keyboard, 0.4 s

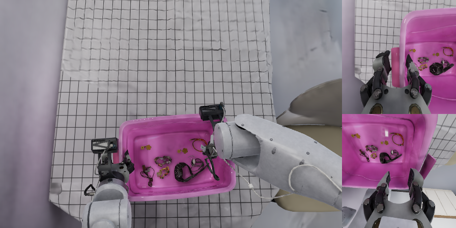R 169 795 78, -2 100 0, 99 2 13, 50. L -128 835 69, -5 76 65, 100 -1 9, 39. Camera 996, 4 97 23, 100 -4 0

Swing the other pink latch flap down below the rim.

R> d8 r2 w3 l1 L> d1 f2 k2 x27
